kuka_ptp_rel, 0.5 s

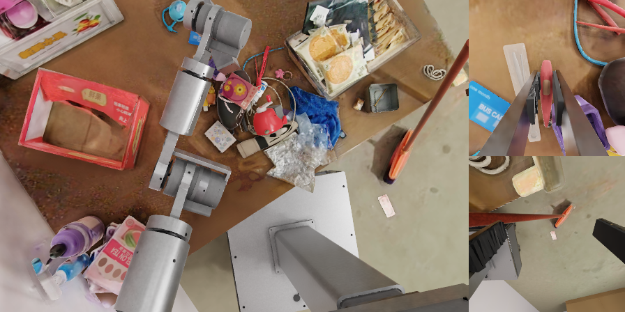R joints 121 -61 -71 -101 9 140 -9, 412 -525 82, -3 0 -100, 2 -100 -1, 96. L joints 31 94 -72 -42 -20 92 45, 637 186 42, 6 -29 -95, -98 -21 0, 13. Camera 342 293 960, 0 -8 -100, -16 -98 8

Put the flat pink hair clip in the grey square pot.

L: PTP_REL {A1 -0.93, A2 0.03, A3 -0.12, A4 -1.70, A5 -0.18, A6 2.49, A7 -0.65}
L: GRIP(0.0)
